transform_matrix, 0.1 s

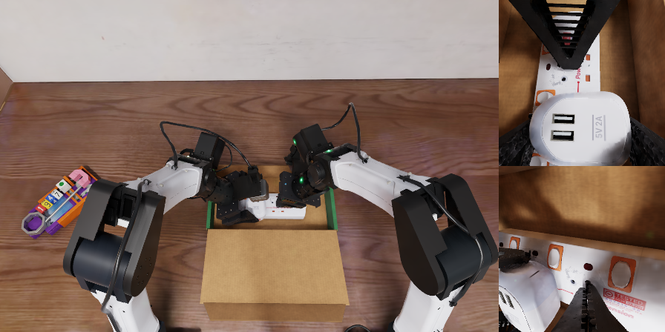R 326 -29 43, 1 48 -88, -3 -88 -48, 0. L 314 38 47, -2 -67 -74, -100 0 2, 66. Camera -13 41 818, 50 1 -87, 0 -100 -1
right matrix: 1.000 -0.026 0.014 0.326 -0.030 -0.877 0.480 -0.029 0.000 -0.480 -0.877 0.043; gripper: 0.000
left matrix: 0.014 -1.000 -0.016 0.314 -0.739 0.000 -0.674 0.038 0.673 0.021 -0.739 0.047; gripper: 0.066

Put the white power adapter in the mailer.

right matrix: 0.998 -0.056 -0.037 0.312 -0.036 -0.909 0.414 -0.042 -0.057 -0.412 -0.909 0.017
left matrix: 0.013 -1.000 -0.012 0.316 -0.735 -0.001 -0.678 0.036 0.678 0.018 -0.735 0.063; gripper: 0.024
